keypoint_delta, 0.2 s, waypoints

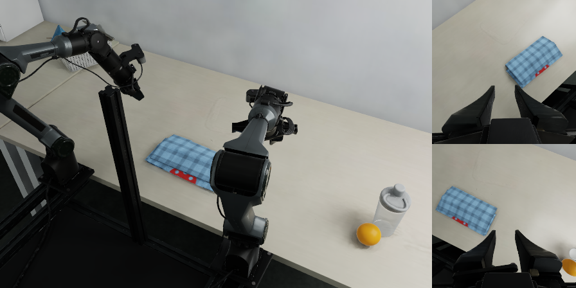R 123 755 845, 2 90 43, 100 0 -6, 39. L -239 748 1053, 43 89 18, 39 -1 -92, 39. Camera 955, 0 67 74, 100 0 0

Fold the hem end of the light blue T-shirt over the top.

R500496498496497506505496505 L500500500502500496498500504
